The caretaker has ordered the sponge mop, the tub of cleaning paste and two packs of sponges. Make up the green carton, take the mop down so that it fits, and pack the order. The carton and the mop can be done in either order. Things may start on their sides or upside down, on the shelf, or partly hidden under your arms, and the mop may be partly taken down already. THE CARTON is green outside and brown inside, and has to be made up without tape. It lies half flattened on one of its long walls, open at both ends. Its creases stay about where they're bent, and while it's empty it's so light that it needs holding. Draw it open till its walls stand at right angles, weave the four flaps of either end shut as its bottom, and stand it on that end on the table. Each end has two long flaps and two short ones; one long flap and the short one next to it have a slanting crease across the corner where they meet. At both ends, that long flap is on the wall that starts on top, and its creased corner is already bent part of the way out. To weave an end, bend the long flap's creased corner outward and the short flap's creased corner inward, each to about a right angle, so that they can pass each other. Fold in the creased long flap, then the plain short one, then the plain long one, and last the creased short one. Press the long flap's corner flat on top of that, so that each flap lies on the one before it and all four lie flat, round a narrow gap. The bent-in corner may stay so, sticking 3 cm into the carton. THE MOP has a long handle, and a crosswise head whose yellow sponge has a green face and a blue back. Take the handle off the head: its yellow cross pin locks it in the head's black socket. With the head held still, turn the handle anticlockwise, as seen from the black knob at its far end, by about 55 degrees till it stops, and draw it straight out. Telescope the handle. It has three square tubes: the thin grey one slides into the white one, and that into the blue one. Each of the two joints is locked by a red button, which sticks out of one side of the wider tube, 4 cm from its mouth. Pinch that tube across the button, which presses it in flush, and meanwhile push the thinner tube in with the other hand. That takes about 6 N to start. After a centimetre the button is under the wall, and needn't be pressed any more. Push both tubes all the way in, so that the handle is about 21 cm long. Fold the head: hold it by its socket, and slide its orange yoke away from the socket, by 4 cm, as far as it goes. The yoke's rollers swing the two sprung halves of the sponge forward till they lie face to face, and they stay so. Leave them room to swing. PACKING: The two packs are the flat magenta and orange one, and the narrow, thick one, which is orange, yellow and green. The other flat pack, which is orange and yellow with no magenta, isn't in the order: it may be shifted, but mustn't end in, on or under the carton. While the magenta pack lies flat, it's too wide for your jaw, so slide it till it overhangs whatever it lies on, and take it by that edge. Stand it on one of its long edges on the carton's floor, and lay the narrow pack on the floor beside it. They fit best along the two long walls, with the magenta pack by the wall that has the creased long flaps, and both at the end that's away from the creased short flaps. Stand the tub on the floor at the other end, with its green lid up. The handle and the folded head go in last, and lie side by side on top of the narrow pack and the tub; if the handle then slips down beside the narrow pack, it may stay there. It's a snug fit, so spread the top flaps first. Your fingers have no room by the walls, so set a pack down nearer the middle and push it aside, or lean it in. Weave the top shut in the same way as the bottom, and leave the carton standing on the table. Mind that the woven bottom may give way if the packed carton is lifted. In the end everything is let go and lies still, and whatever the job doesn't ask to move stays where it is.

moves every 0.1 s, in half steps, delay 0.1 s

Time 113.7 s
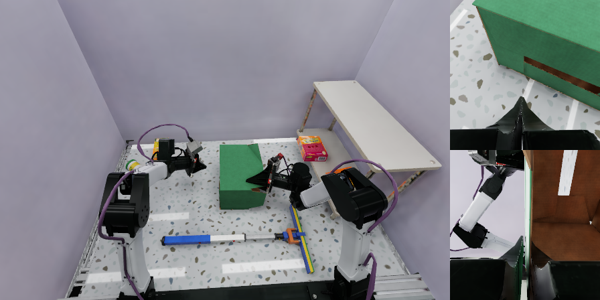C547 R520668367405499531499600500002 L477680393583538540546494411000

L464492506505498512500
L465492508503500512500
L465492510503498512500
L467492512505498510500
L471492514507498508500
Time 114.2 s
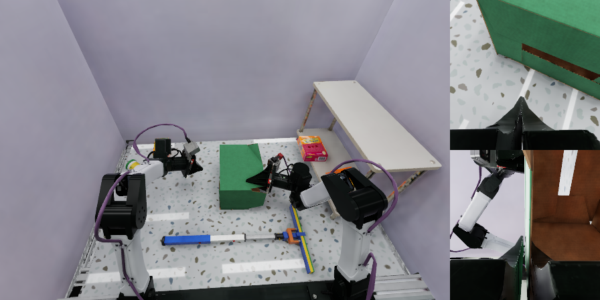C547 R520668367405499531499600500002 L474680391582542539545494411000

L477492517507498508500
L479492519508498506500
L481492521508496506500
L481490523508496506500
L481490523508496504500
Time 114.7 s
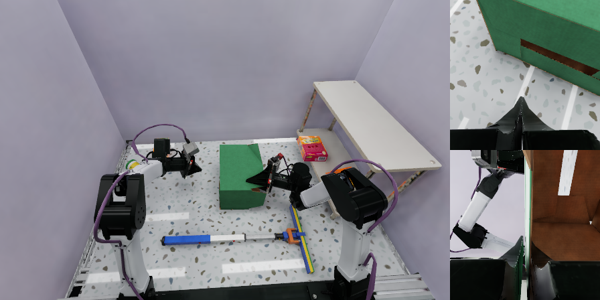C547 R520668367405499531499600500002 L473680390582543538545494411000

L483490521508496504500
L487498515506496504500
L494506508
L498506506
L498506504
